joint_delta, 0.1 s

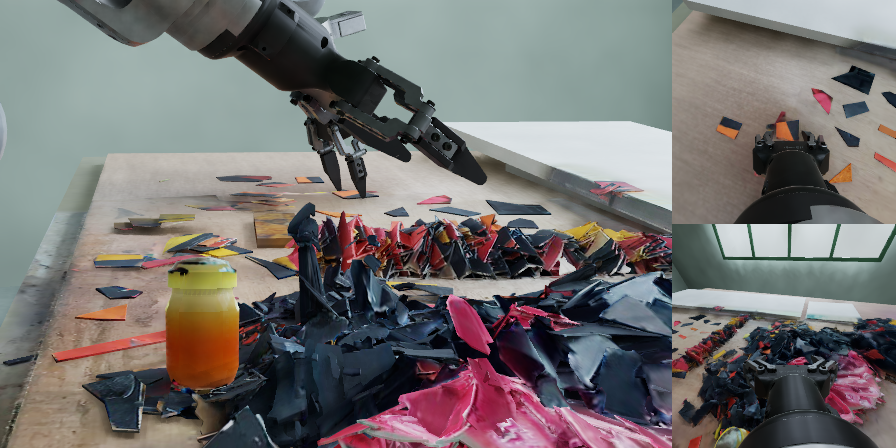R joints -109 41 55 125 48 -34 -6, 421 -342 169, 79 22 -58, 26 -96 0, 102. L joints 34 -17 27 -83 -117 37 -39, 491 514 10, 31 13 -94, 37 -93 0, 67. Camera 236 -1100 284, 14 97 -20, 99 -14 1

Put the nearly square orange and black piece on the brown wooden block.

L456505561503491484511499
